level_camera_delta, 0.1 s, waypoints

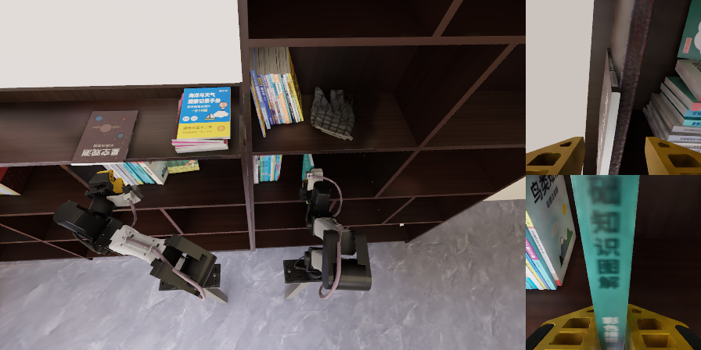R 195 863 492, 0 44 90, 100 -6 3, 10. L -453 658 389, -2 7 100, 15 99 -7, 38. Camera 1056, 1 86 52, 100 -1 0

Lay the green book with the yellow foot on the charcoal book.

R537480447487473457490 L614493496485518489501
